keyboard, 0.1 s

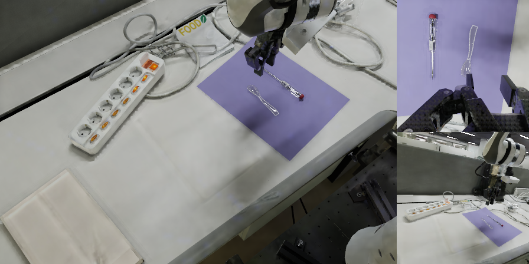R 158 719 583, 3 100 -5, -69 -2 -73, 39. Camera 872, 0 87 49, 100 0 0

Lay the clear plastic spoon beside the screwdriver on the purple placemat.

-
